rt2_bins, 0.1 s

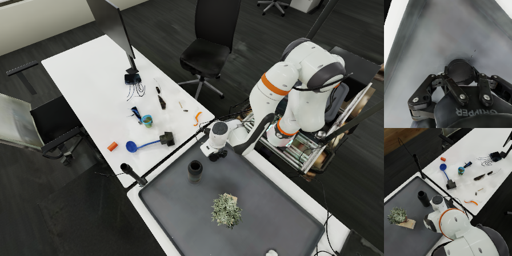R 412 -192 18, -2 2 -100, -56 83 3, 60. Camera 771 -6 1002, -35 -38 -86, -74 67 0

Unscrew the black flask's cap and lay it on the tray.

0 128 128 128 128 128 128 1
